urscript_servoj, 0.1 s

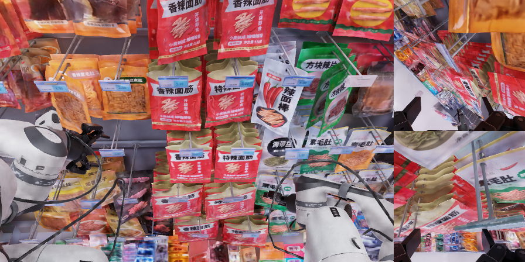R joints 90 -88 -135 -139 4 199 -65, 472 -335 901, 60 48 -64, -4 -78 -62, 88. L joints -4 -40 11 -169 -53 148 -8, 404 273 1297, 50 -47 -73, 63 -37 68, 88. Camera -274 17 2076, 70 -3 -72, -3 -100 1
servoj([1.5713, -1.5427, -2.3557, -2.4312, 0.0613, 3.4783, -1.1407]) # right
rq_move(0) # right
servoj([-0.0664, -0.6985, 0.1938, -2.9528, -0.9278, 2.5861, -0.1430]) # left
rq_move(0) # left

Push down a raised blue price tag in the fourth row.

servoj([1.5947, -1.5414, -2.3548, -2.3856, 0.0569, 3.4617, -1.1477]) # right
servoj([-0.0850, -0.5174, 0.2730, -2.8820, -1.0057, 2.5781, -0.0046]) # left
